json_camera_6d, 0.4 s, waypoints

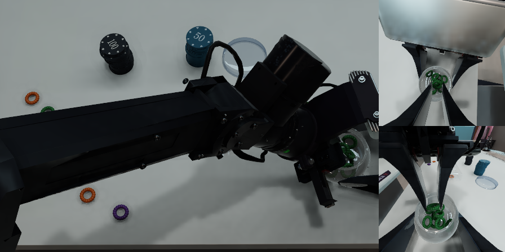R 206 38 708, -90 19 38, 0 -89 45, 74. L 187 31 680, 70 22 68, 19 86 -47, 20. Camera 685, -7 -45 -89
{"right": {"position": [0.206, 0.038, 0.708], "rotation": [-0.426, -0.409, -0.807, 0.004, -0.893, 0.450], "gripper": 0.074}, "left": {"position": [0.187, 0.031, 0.680], "rotation": [0.694, -0.454, -0.559, 0.187, 0.863, -0.469], "gripper": 0.020}}

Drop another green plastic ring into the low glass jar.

{"right": {"position": [0.206, 0.038, 0.708], "rotation": [-0.427, -0.408, -0.807, 0.004, -0.893, 0.450], "gripper": 0.033}, "left": {"position": [0.192, 0.026, 0.677], "rotation": [0.673, -0.459, -0.580, 0.197, 0.867, -0.458], "gripper": 0.035}}
